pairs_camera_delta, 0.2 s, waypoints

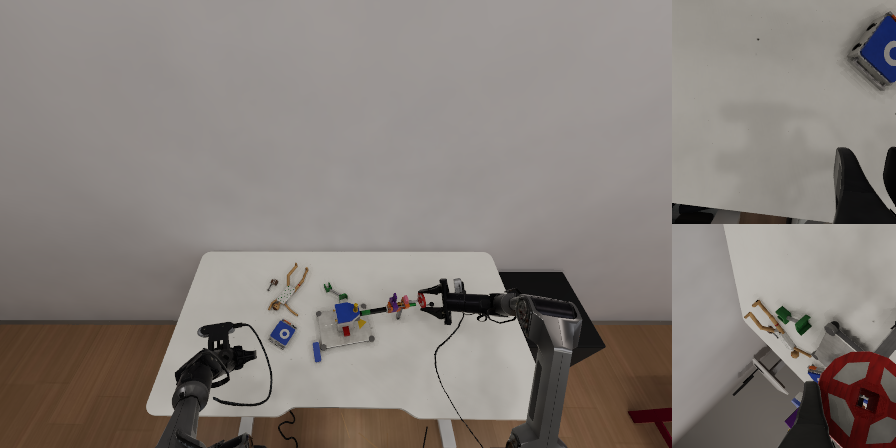R 288 250 988, -84 8 54, 13 99 6, 52. L -269 355 807, 2 30 95, 99 -16 3, 20. Camera 1019, -2 -67 -75

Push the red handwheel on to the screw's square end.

R: position x=-4 y=+0 z=+0 rotation rx=+0.0 ry=-0.2 rz=-0.2 grip=-41 | L: position x=+0 y=+0 z=+0 grip=-1
